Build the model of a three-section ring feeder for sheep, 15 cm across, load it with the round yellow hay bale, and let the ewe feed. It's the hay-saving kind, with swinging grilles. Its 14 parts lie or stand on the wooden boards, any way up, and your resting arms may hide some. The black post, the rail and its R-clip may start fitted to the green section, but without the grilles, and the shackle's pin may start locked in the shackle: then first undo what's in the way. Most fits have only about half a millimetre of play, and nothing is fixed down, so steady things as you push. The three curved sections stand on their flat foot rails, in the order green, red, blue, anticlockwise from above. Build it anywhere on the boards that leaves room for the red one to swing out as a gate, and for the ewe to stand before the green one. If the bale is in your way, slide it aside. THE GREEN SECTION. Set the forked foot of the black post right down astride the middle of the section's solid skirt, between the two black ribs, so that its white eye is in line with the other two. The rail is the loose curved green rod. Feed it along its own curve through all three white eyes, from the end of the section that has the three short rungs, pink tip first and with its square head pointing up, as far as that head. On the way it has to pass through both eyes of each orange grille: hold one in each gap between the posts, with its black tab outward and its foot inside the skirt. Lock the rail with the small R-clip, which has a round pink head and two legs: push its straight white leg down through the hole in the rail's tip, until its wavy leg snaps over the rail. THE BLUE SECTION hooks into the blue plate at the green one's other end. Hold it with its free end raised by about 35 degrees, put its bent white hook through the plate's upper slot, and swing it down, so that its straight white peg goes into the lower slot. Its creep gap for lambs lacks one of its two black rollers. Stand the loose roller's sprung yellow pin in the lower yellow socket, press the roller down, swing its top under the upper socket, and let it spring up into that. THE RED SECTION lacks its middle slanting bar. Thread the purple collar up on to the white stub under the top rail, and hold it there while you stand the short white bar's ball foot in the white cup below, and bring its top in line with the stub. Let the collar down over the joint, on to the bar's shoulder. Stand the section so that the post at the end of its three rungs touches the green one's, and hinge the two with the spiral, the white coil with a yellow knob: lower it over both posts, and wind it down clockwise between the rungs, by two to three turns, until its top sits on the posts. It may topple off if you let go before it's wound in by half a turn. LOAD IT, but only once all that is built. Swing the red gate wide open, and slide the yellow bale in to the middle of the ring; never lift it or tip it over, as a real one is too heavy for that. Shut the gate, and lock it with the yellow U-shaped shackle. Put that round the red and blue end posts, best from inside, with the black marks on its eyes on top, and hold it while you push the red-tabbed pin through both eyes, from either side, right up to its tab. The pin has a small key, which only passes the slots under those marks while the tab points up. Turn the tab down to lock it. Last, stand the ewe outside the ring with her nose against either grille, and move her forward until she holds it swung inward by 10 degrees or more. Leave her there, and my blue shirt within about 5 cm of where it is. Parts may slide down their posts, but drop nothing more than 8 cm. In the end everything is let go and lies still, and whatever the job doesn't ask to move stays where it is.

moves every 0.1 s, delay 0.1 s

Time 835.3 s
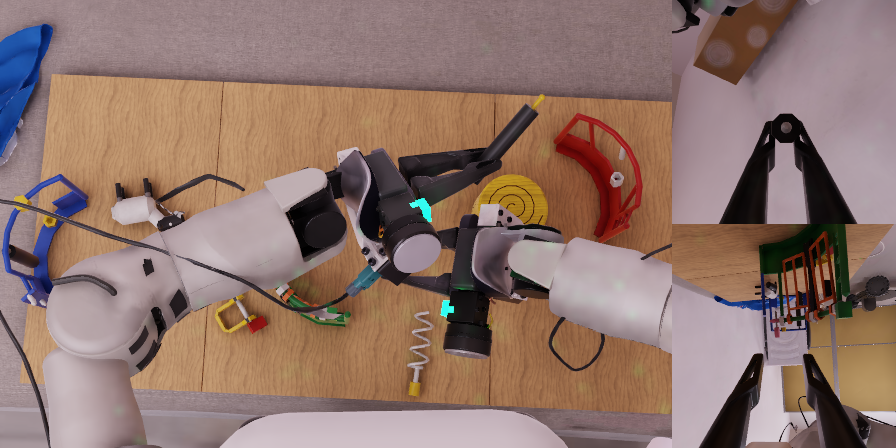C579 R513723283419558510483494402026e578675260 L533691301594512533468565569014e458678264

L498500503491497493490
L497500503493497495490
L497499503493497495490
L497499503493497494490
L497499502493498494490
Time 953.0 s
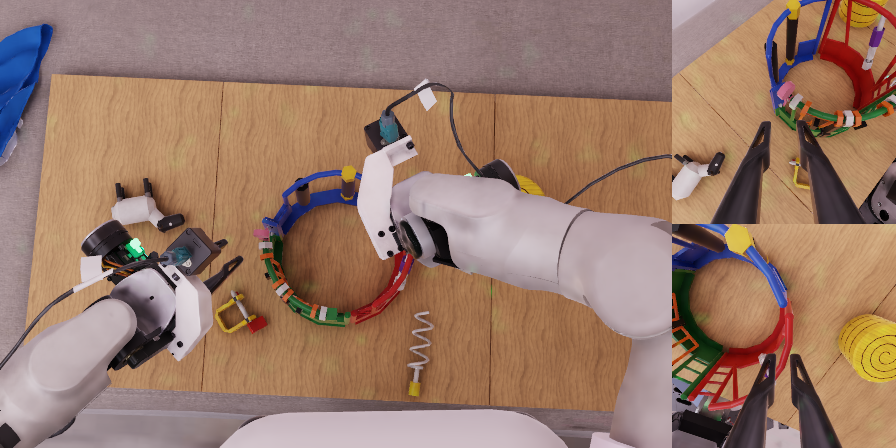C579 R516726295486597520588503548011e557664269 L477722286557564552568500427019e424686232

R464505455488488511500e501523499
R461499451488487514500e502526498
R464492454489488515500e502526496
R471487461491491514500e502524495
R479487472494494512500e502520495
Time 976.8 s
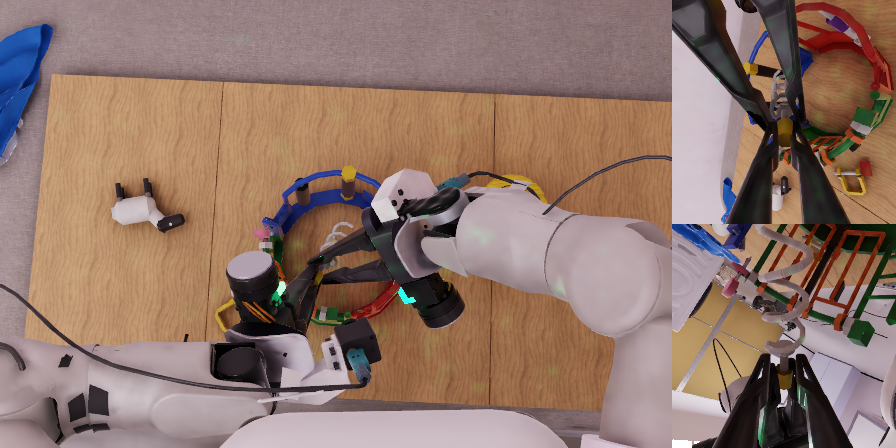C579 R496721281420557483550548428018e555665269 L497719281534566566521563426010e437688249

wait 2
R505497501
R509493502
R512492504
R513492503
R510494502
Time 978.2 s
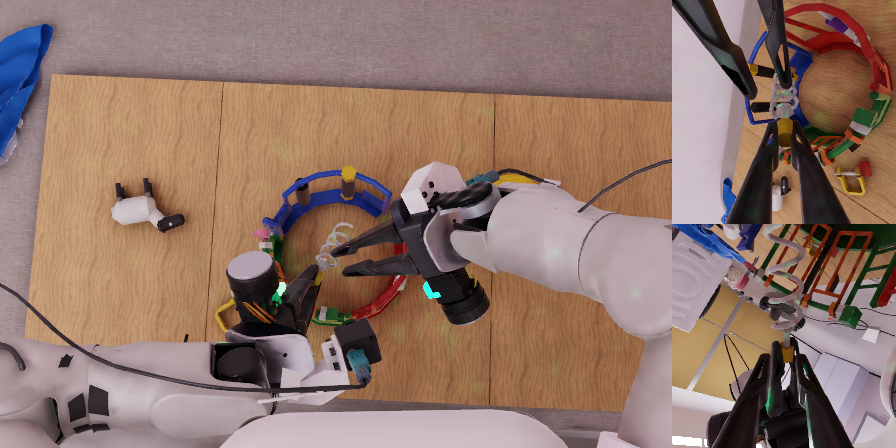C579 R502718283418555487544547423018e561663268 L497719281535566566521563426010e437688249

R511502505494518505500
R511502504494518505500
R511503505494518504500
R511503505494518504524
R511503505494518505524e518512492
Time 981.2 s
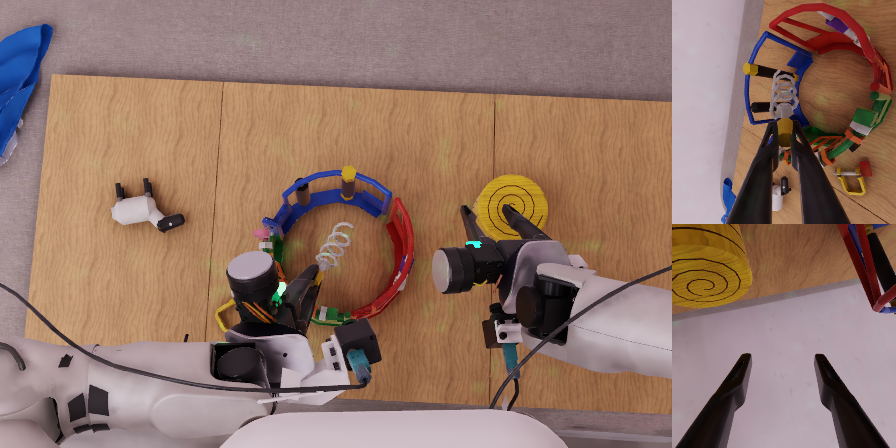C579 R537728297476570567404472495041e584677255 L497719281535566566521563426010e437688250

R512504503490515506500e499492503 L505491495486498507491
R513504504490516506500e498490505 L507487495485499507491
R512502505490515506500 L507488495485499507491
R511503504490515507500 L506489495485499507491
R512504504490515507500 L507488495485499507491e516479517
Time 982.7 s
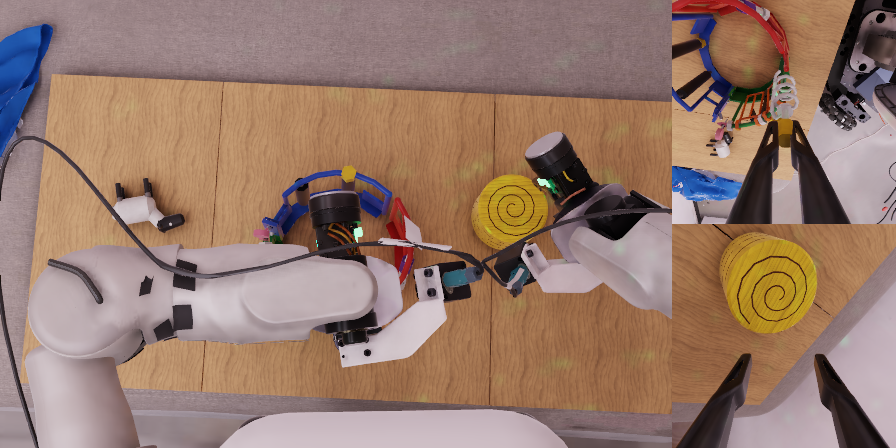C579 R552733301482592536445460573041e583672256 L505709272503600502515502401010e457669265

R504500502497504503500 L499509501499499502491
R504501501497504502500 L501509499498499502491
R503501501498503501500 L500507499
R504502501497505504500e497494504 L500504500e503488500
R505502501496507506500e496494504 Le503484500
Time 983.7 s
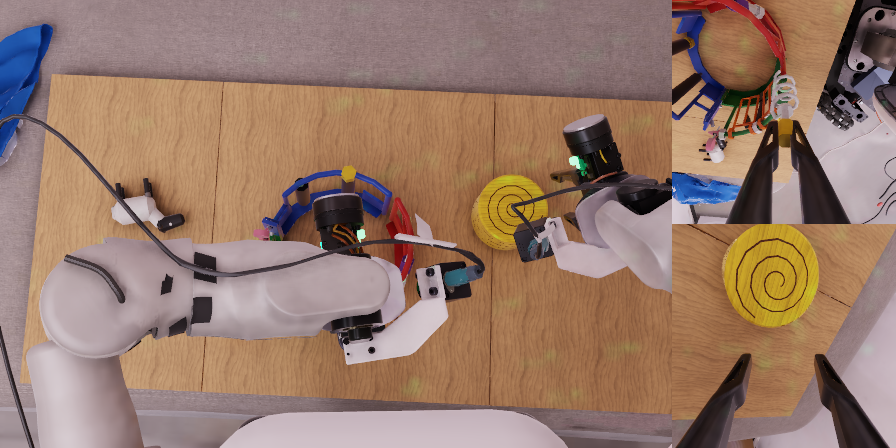C579 R556734302474592528464464586041e582670257 L505714272501600500516500401010e459663266

R504501501497505504500
R504501501497504503500e496496504
R503501501497504503500e495495504
R503500502
R503501501499502502500
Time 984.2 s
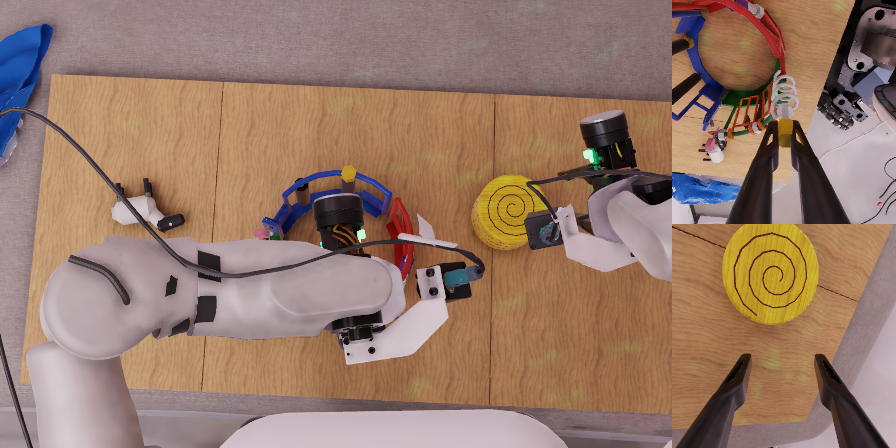C579 R557734303470592525473467590041e581670258 L505714272500600500516500401010e460661266

R503501501498503503500 Le502491499
R503501501497504503500 Le502491499
R503501501497504503500
R503501501498504504500
R503501501498504504500
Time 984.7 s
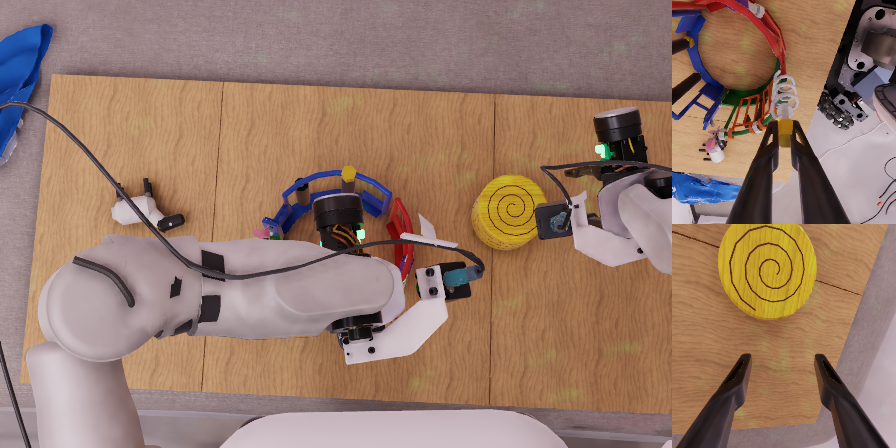C579 R559735303467591524480469593041e581671258 L505714272500600500516500401010e460659266

R503501501497504503500e496498504
R502501501498503502500e495496504
R501499502
hold
hold
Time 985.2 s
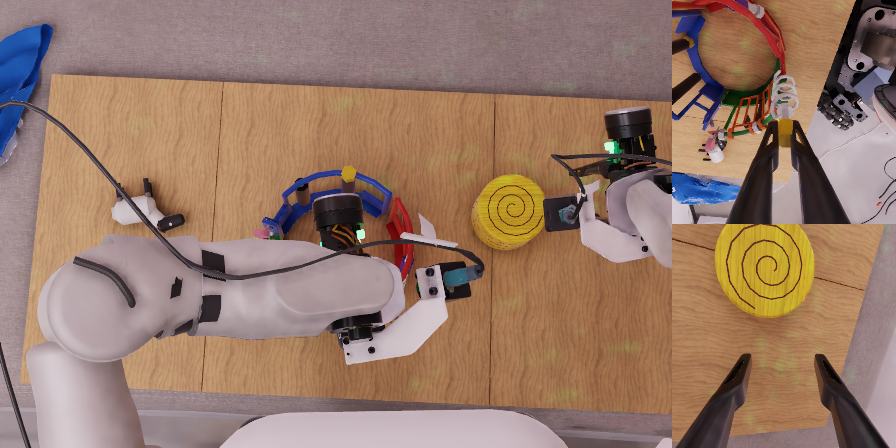C579 R560735303465591522485471595041e580670259 L505714272500600500516500401010e460659266

hold
hold
L500501500
L500502501500501500491
L500502501
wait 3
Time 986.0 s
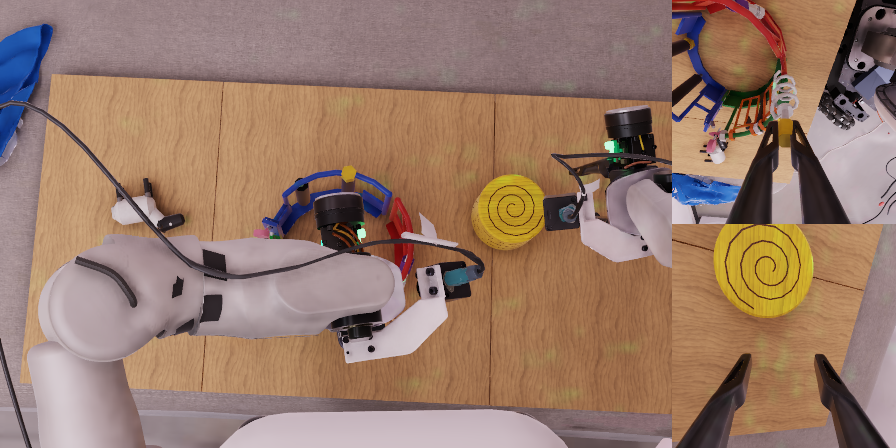C579 R560735304465591522485471595041e580670259 L505714273500600500516500401010e461659266

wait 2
L500502500
L500504500
L500503500
L500503500
L500504500
L500504499
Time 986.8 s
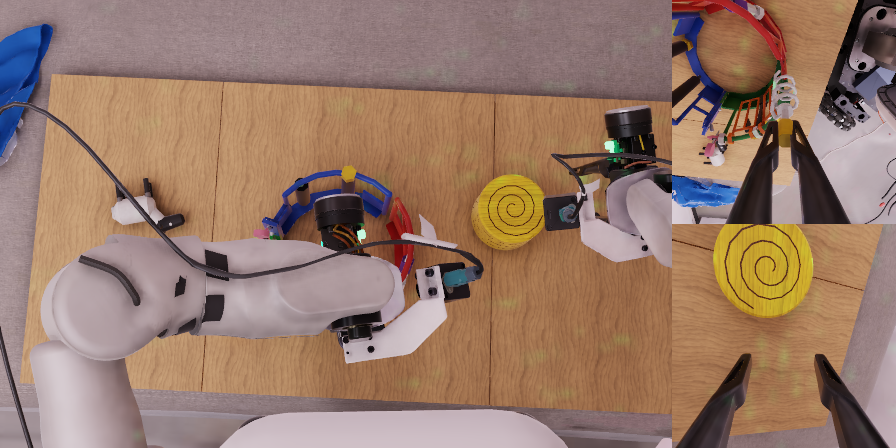C579 R560735304465591523485471595041e580670259 L505716272500600500515500401010e461660266

L500502500
L500502500
L500503500
L500504500
L500503500
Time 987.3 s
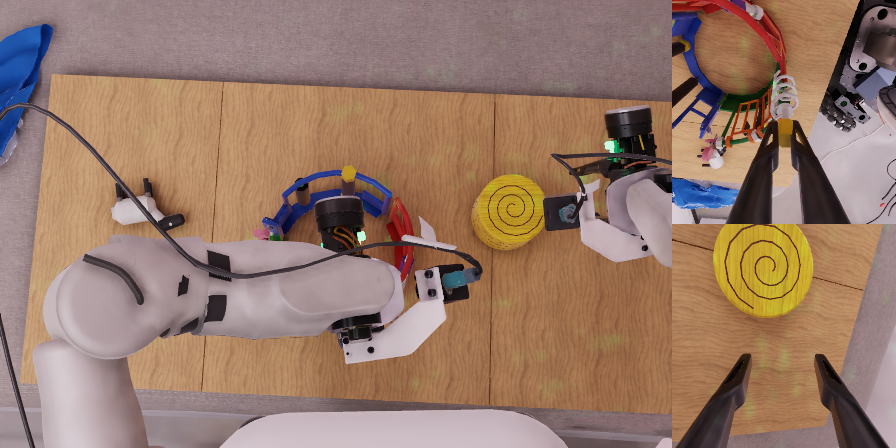C579 R560735304465591523485471595041e580670259 L505717272500600500515500401010e461661266

L500503500
L500503500
L500503500
L500503500
L500503500
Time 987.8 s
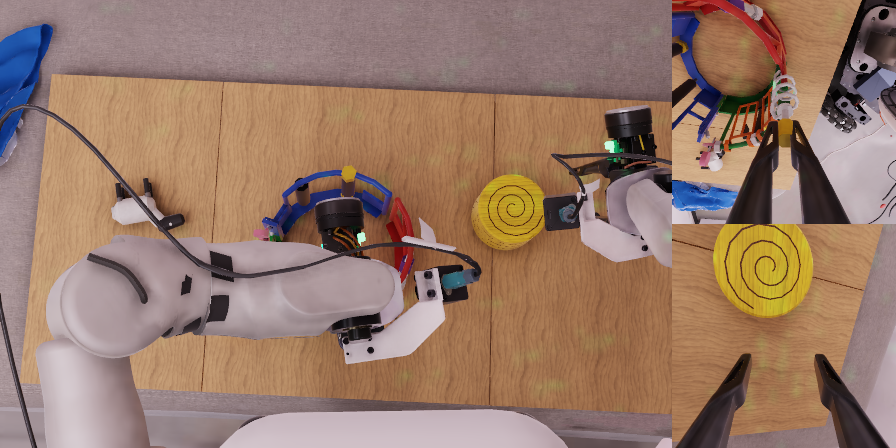C579 R560735304465591523485471595041e580670259 L505719272500600500515500401010e461662266

L500503500
hold
hold
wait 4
L501501500499509500491
L501501499499519500491
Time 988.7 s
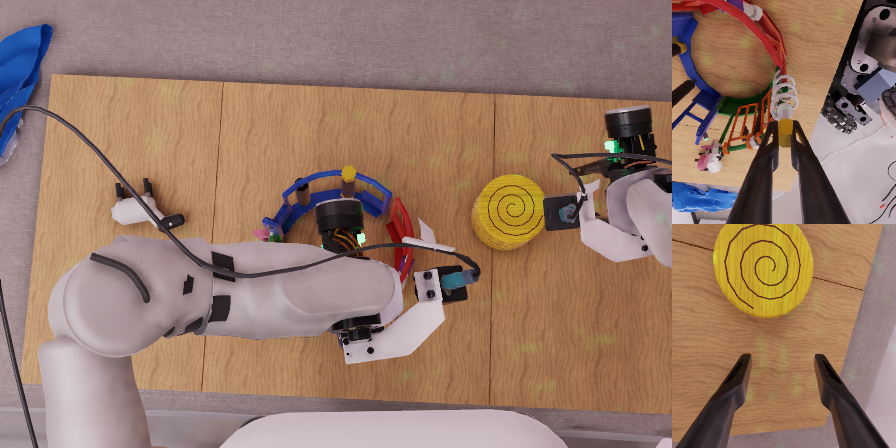C579 R560735304465591523485471595041e580670259 L505720272500600500513500401010e462662266

L500500499500522500491
L500500500500522500491
L500500500500522500491
L500500500501521500491
L500500500501521500491
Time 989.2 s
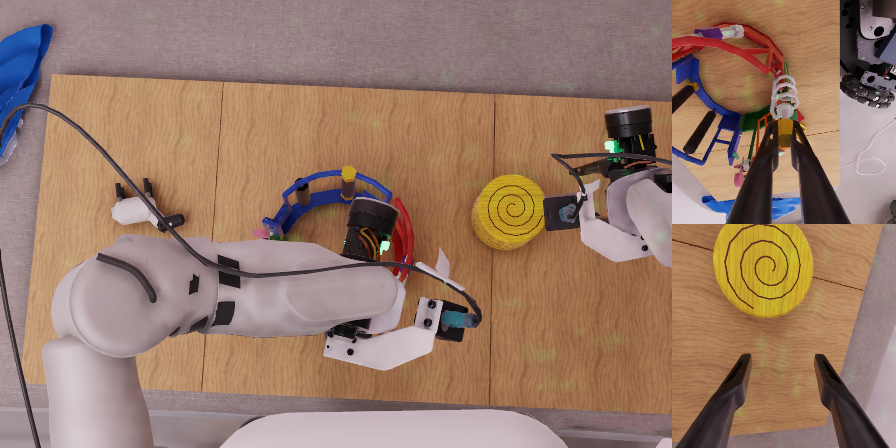C579 R560735304465591523485471595041e580670259 L505720272500600499473499404010e462662266

L500500499500522500491
L500500499500522500491
L500500499500522500491
L500500500500522501491
L500500500500522500491
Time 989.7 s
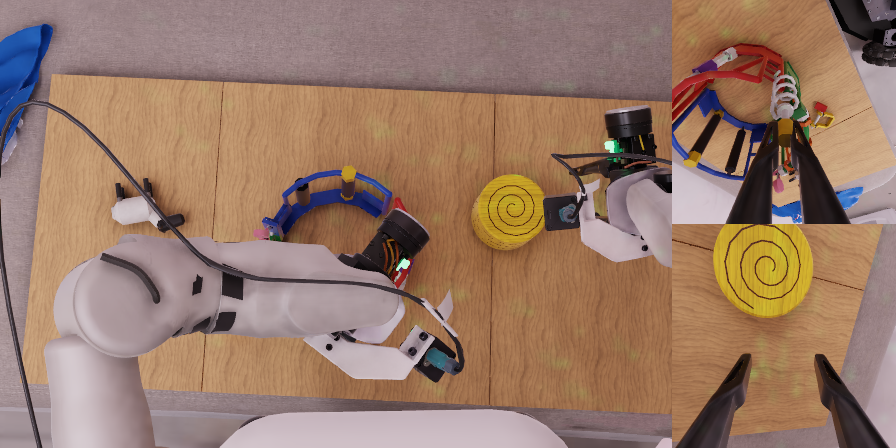C579 R560735304465591523485471595041e580670259 L505720272500600499437499422010e464661266

L500500499500522500491
L499500499500521500491
L498499501501522501491
L498499501501522501491
L498500500501522501491
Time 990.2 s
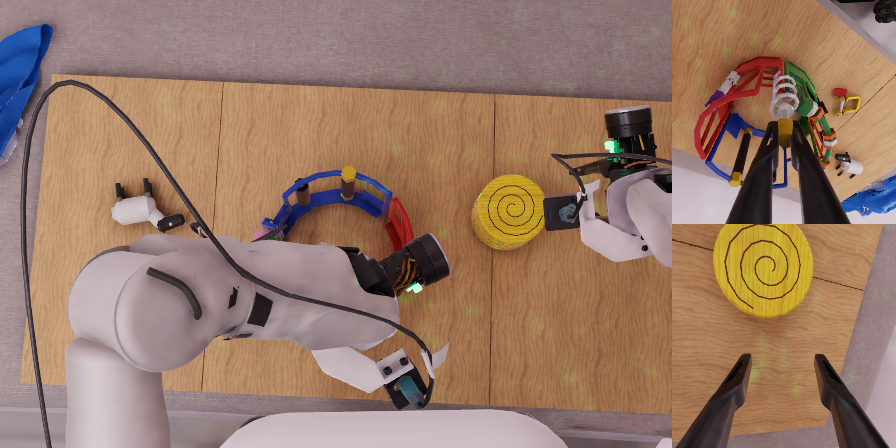C579 R560735304465591523485471595041e580670259 L505721271500600498411499454010e469653265

L499500500501522501491
L499500500500522500491
L499500501501522500491
L498500500500521500491e508492496
L499500499500521500491e511491495
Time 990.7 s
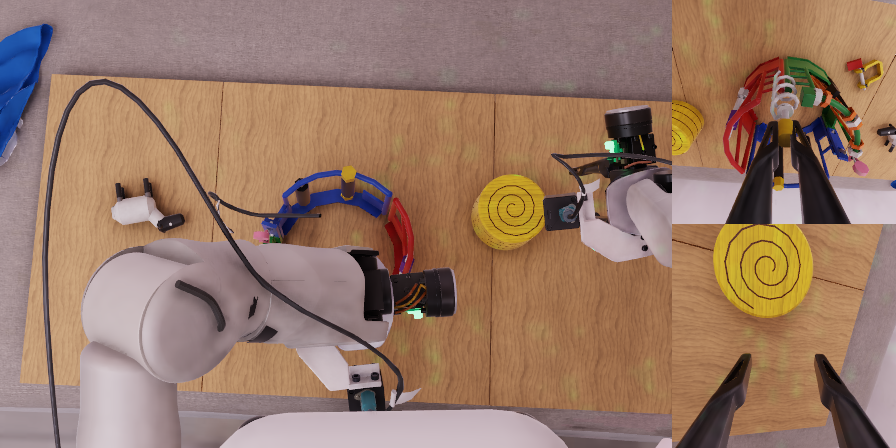C579 R560735304465591523485471595041e580670259 L505721271500600499400500493010e473650264

L498499501501522501491
L498500500500522501491
L499500500500522500491
L499500500501522500491
L499500500501522500491
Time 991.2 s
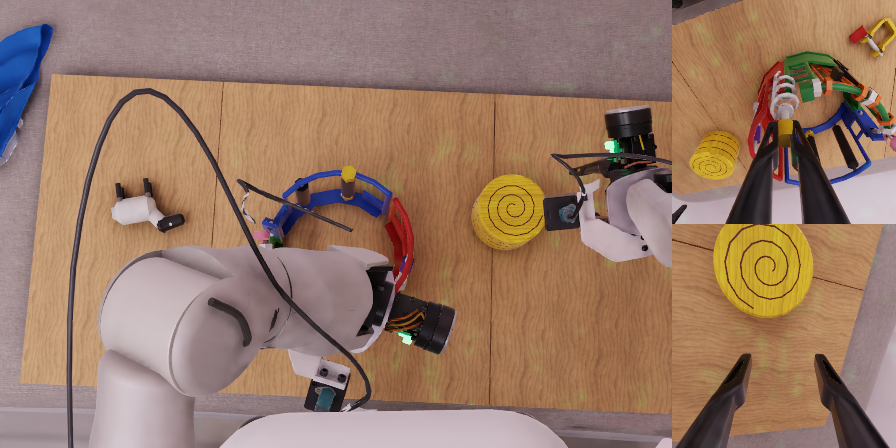C579 R560735304465591523485471595041e580670259 L505721271500600500406500534010e476647262

L499500500500522501491e496503502
L499500501500521501491e493505503
L500500500499520499491
L500500500500521499491
L499500501501522500491
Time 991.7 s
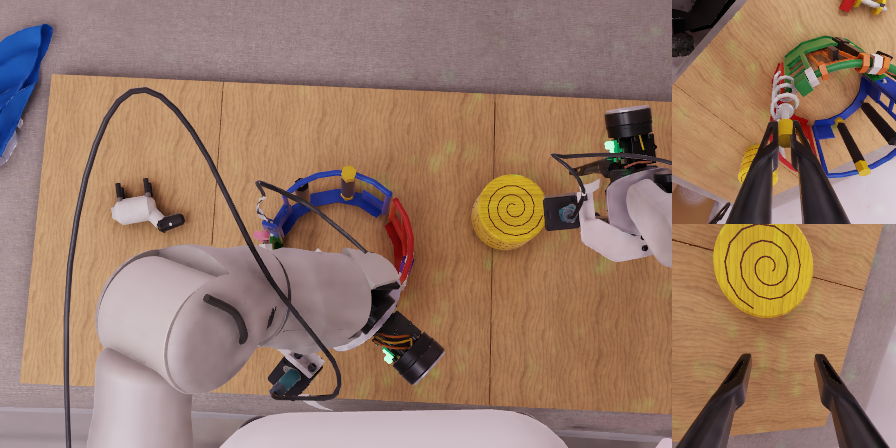C579 R560735304465591523485471595041e580670259 L504722271500600500427500568010e475648263

L499500500500522501491e494505503
L498500500500522501491e491507504
L500501500499521499491
L500500500500521499491
L499500501500521500491
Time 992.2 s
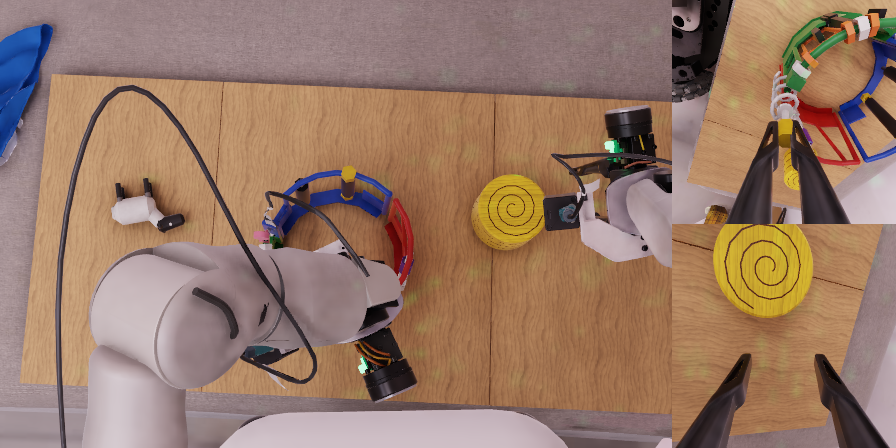C579 R560735304465591523485471595041e580670259 L504722271500600500461500592010e474649263

L499500501500522500491e492506503
L499500501501522500491e490508504
L501501499499521499491
L500500500499521500491
L500500501500522500491
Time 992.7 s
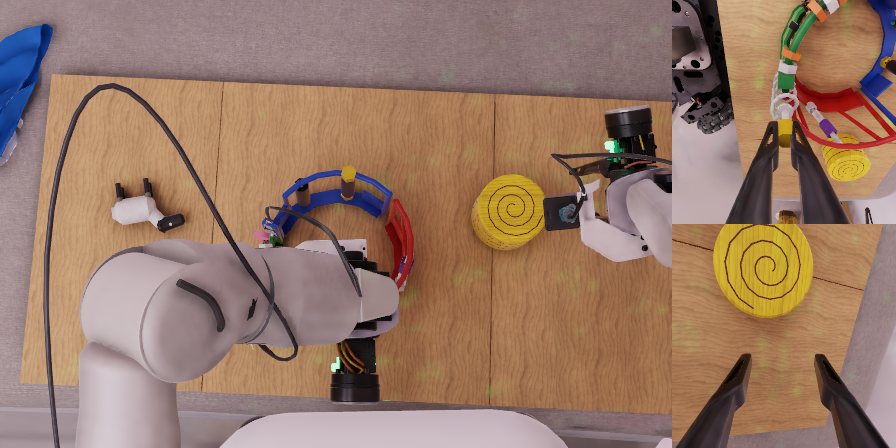C579 R560735304465591523485471595041e580670259 L504722272500600500501500600010e472650264

L500500501501522500491e493506503
L500500501500521500491e491508503
L500501500499521499491
L501501500500522499491
L500500500500521500491
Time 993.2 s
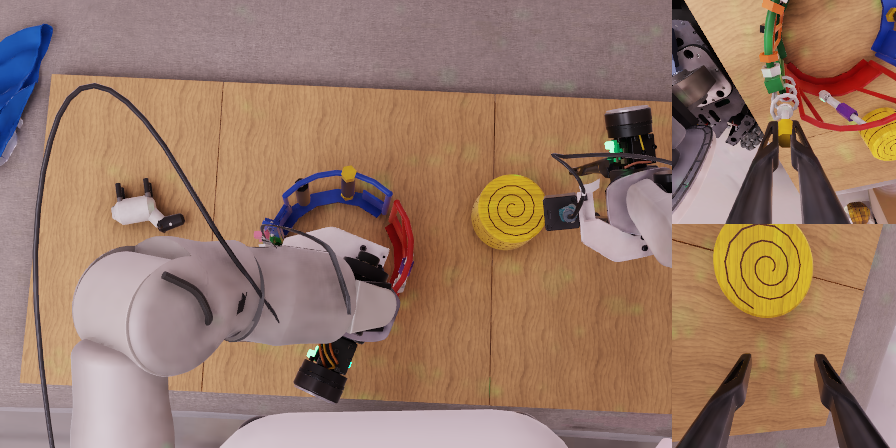C579 R560735304465591523485471595041e580670259 L504722272500600501541499591010e470652265

L500500500500521500491
L501500501500522500491e496505502
L500500501499522500491e495505502
L501501500499521499491
L501500500500521500491
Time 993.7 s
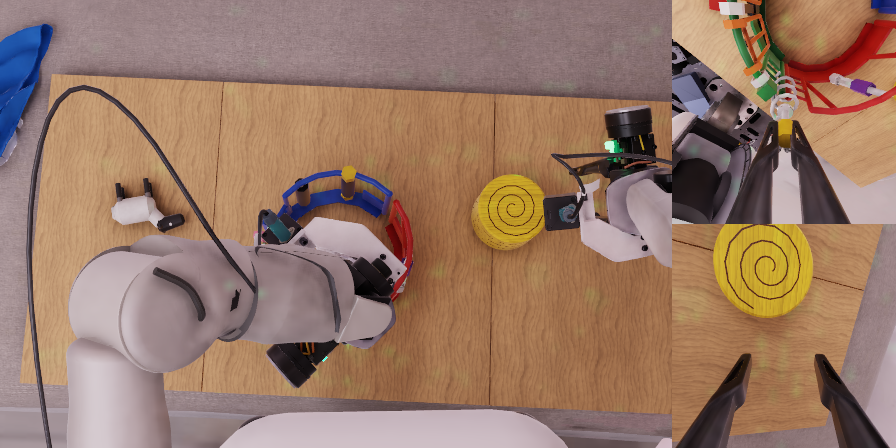C579 R560735304465591523485471595041e580670259 L503723273500600501574499567010e469653265

L501500500500512500491
hold
hold
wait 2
L500499500500500499515
L500500500500500499515
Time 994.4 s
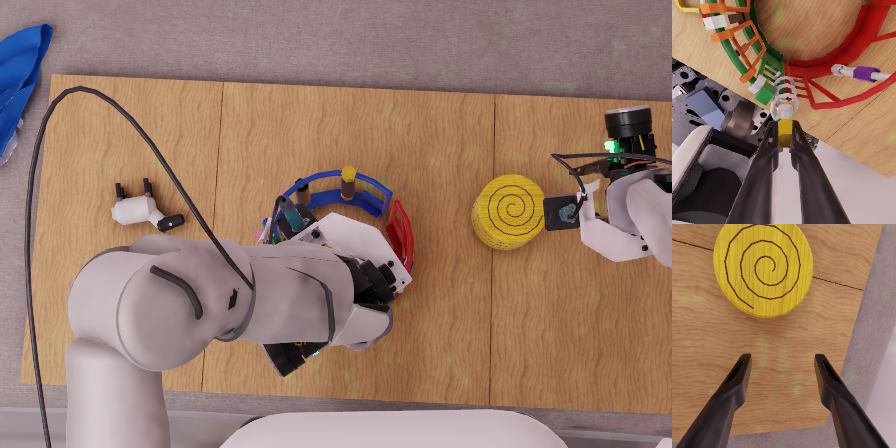C579 R560735304465591523485471595041e580670259 L504723273500600501583499556011e469653265

L500500499500500500512
hold
hold
hold
hold
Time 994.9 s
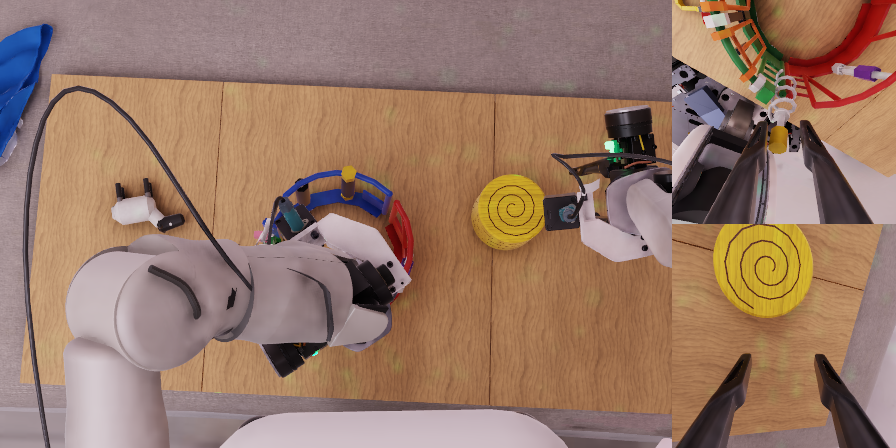C579 R560735304465591523485471595041e580670259 L504723272500600501583499556024e468653265

L500494500
L500488500
L500489501
L500495501500478500500e508488496
L500499500499455500500e509491496
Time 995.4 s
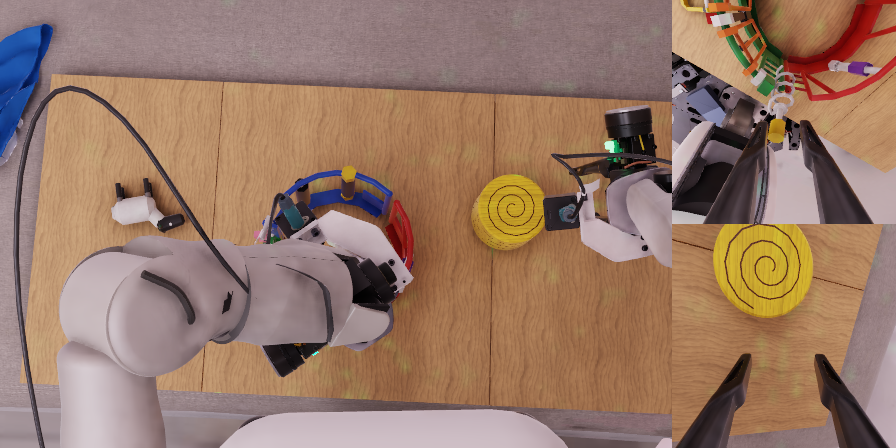C579 R560735304465591523485471595041e580670259 L504720272501600500579499561024e468651264

L498500502500449501500
L499500501500449501500
L499500501500449501500
L499500500500449500500e493508503
L500501499499449500500e491510504
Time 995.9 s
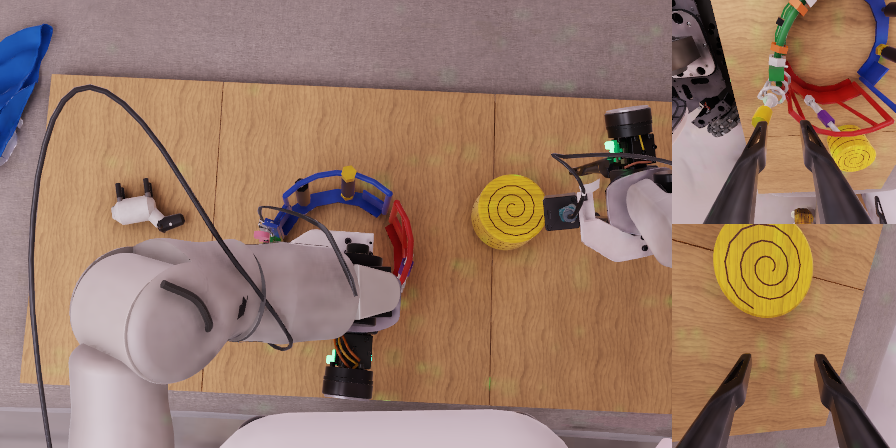C579 R560735304465591523485471595041e580670259 L504719273500600501497499600024e470649264

L500501499498448499500
L500500500499448500500
L500500500499449500500
L500501499499449499500
L500501499500448499500
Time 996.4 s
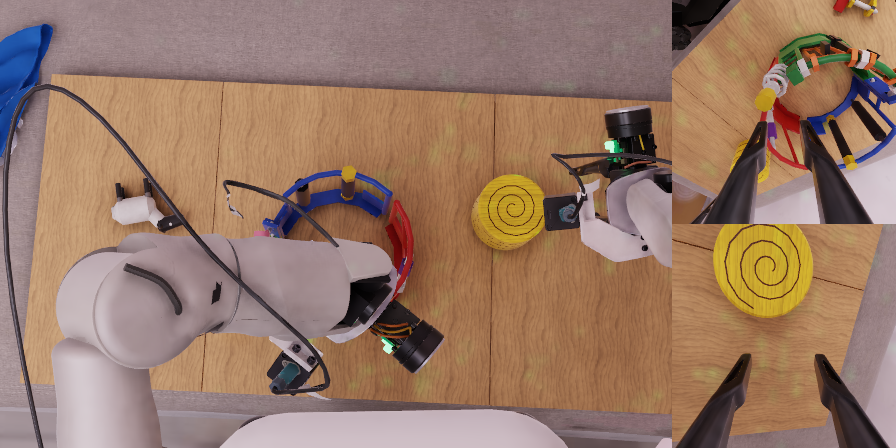C579 R560735304465591523485471595041e580670259 L504719273500600499416501554024e467654265

L498500501500447501500
L498500503501441502500e515482493
L497500503501434503500e512486494
L496500503500429503500e509489495
L495500502499424504500e505492497
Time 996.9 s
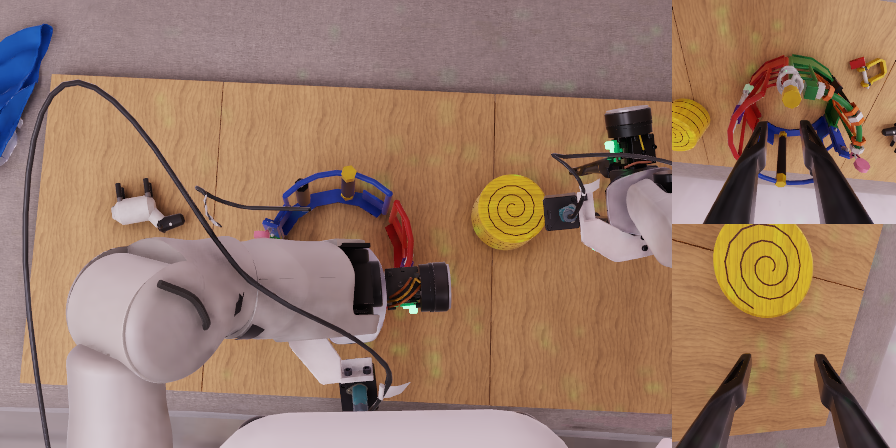C579 R560735304465591523485471595041e580670259 L505719272504600498402504483024e470649264

L494500502499420505500
L493500501498417505500
L492500501498416505500
L491501501497417506500e485510505
L492501500497420505500e481515507
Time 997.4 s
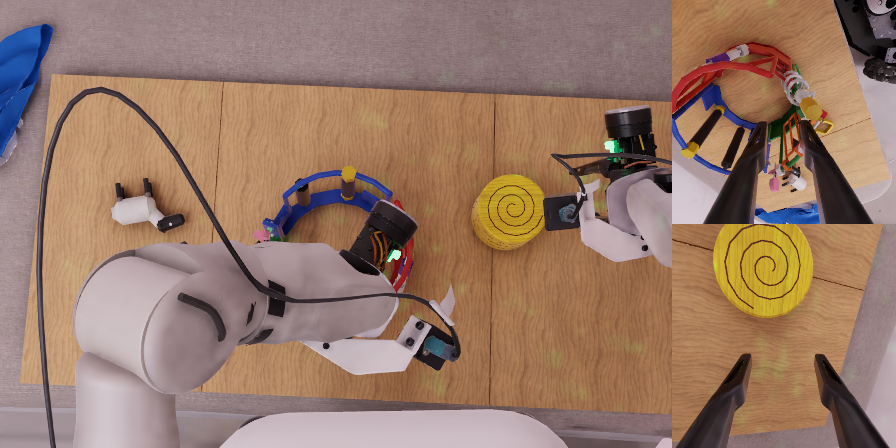C579 R560735304465591523485471595041e580670259 L505719273505600501461503408024e472646263

L494501495495452503500e487511505
L498501496497488501500
L500500499
hold
hold
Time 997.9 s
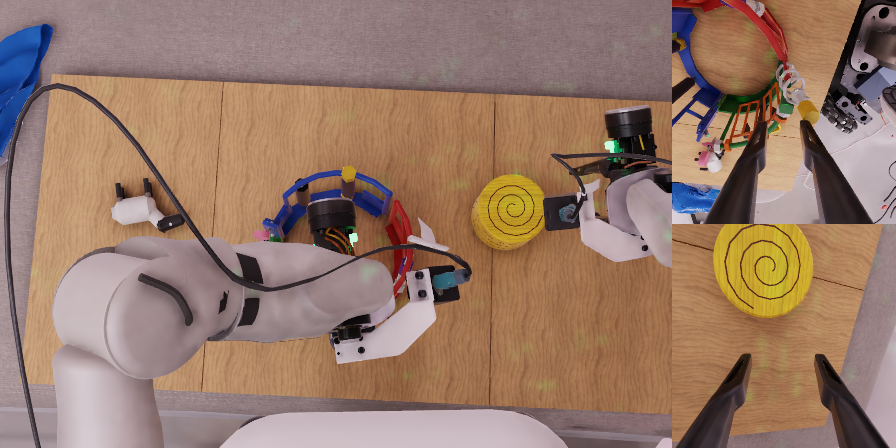C579 R560735304465591523485471595041e580670259 L504719272501600500515499401024e468650264

hold
L500501496503495499500
L501502493506492499500
L502501492506492498500
L502500494503495499500
L501502496502496499500
L501504496503496499500
